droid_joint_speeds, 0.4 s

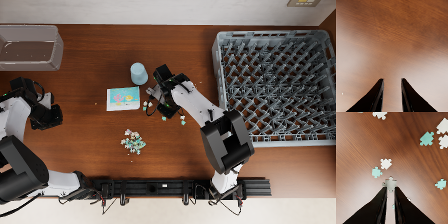R joints 30 110 77 -55 -4 -21, 304 -60 53, 0 8 -100, 78 -63 -5, 12. L joints 27 94 61 -57 -1 7, 245 378 71, 0 1 -100, 35 -94 -1, 24. Camera 32 -45 885, 30 -1 -95, 0 -100 1

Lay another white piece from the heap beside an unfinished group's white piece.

[-0.05, 0.03, -0.15, 0.20, -0.04, -0.12, 0.91, 0.00, 0.00, 0.00, 0.00, 0.00, 0.00, 0.75]
